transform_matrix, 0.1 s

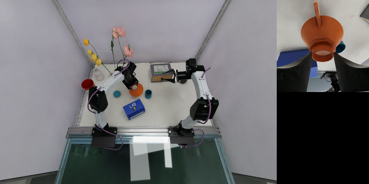R 307 -152 338, 15 93 -33, 89 2 46, 35. L 347 68 155, 28 -12 -95, 53 -81 26, 54. Camera -170 0 962, 50 3 -87, 0 -100 -3
right matrix: -0.432 0.889 0.151 0.307 0.360 0.017 0.933 -0.152 0.827 0.457 -0.327 0.338; gripper: 0.035
left matrix: 0.799 0.530 0.284 0.347 0.578 -0.807 -0.119 0.068 0.167 0.259 -0.951 0.155; gripper: 0.054

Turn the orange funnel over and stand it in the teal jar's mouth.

right matrix: -0.372 0.919 0.129 0.303 0.305 -0.010 0.952 -0.152 0.877 0.393 -0.277 0.356
left matrix: 0.870 0.161 0.466 0.361 0.329 -0.893 -0.306 0.042 0.367 0.420 -0.830 0.190; gripper: 0.042
